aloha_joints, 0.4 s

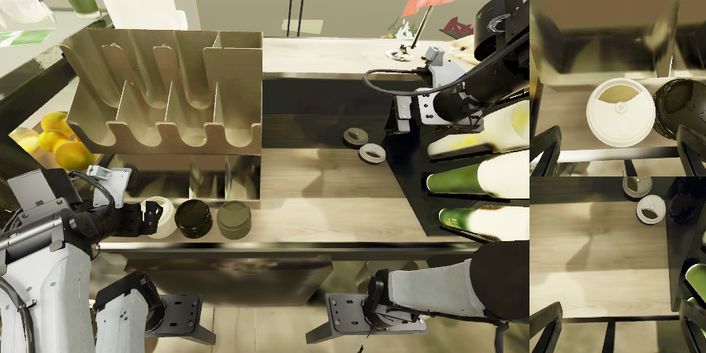R joints -14 77 99 -84 -6 -12, 276 -299 303, 47 -1 -88, -1 -100 0, 98. L joints 34 32 32 -52 24 28, 188 296 132, 69 -1 -72, -3 -100 -1, 98. Camera -79 13 568, 65 -2 -76, -1 -100 2
[0.592, 0.556, 0.550, -0.901, 0.414, 0.488, 1.00, -0.242, 1.349, 1.724, -1.465, -0.105, -0.203, 1.00]

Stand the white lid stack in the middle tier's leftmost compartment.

[0.561, 0.566, 0.520, -0.838, 0.408, 0.454, 1.00, -0.242, 1.349, 1.724, -1.465, -0.105, -0.203, 1.00]
